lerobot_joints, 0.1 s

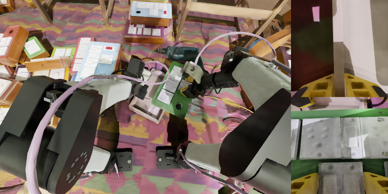R joints -27 88 59 -55 -37 -87, 289 -190 116, 34 49 -80, 87 -50 7, 53. L joints -22 95 44 -12 5 8, 322 6 22, 39 -25 -89, -51 -86 1, 8. Camera 40 8 564, 41 -4 -91, -5 -100 2
{"right_j1.pos": -27.4, "right_j2.pos": 88.4, "right_j3.pos": 59.0, "right_j4.pos": -55.2, "right_j5.pos": -36.6, "right_j6.pos": -87.0, "right_grip.pos": 56, "left_j1.pos": -21.8, "left_j2.pos": 95.2, "left_j3.pos": 44.1, "left_j4.pos": -11.9, "left_j5.pos": 4.9, "left_j6.pos": 7.7, "left_grip.pos": 8}

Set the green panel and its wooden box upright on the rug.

{"right_j1.pos": -27.5, "right_j2.pos": 90.3, "right_j3.pos": 58.6, "right_j4.pos": -57.4, "right_j5.pos": -39.6, "right_j6.pos": -87.6, "right_grip.pos": 13, "left_j1.pos": -21.7, "left_j2.pos": 95.7, "left_j3.pos": 44.1, "left_j4.pos": -9.9, "left_j5.pos": 4.3, "left_j6.pos": 7.1, "left_grip.pos": 32}
